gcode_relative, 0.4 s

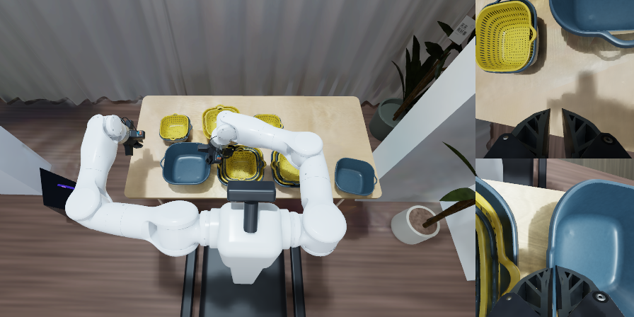R 381 162 107, -18 32 -93, 0 94 33, 2. L 446 471 151, 29 -19 -94, -96 -7 -28, 12. Camera -193 31 1240, 46 0 -89, 1 -100 0

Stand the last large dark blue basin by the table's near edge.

T1 G91 G1 X-0.5 Y0.9 Z-8.4 A0.6 B-0.5 C0.0 S0.0
T2 G91 G1 X0.0 Y0.0 Z0.0 A0.0 B0.0 C0.0 S11.2
